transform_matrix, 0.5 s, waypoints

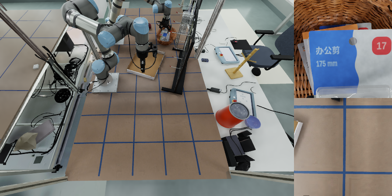R 402 -504 357, 0 0 -100, 1 -100 0, 88. L 652 314 115, 0 5 -100, -92 38 2, 82. Camera 433 -1113 997, -1 48 -87, 100 -1 -1
right matrix: 1.000 0.009 0.003 0.402 0.009 -1.000 0.004 -0.504 0.003 -0.004 -1.000 0.357; gripper: 0.088
left matrix: -0.385 -0.923 -0.002 0.652 -0.922 0.384 0.052 0.314 -0.047 0.022 -0.999 0.115; gripper: 0.082

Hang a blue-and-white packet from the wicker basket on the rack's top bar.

left matrix: 0.058 -0.899 0.434 0.709 -0.998 -0.047 0.035 0.220 -0.011 -0.435 -0.900 0.175; gripper: 0.042
